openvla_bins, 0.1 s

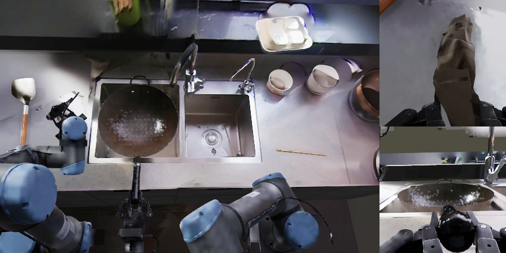R -212 259 1104, -3 -94 35, 100 0 8, 36. L -504 -1 1195, -44 -2 90, 68 -67 31, 33. Camera 1396, 8 -36 -93

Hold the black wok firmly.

128 128 128 128 128 128 0 128 128 129 128 128 128 0
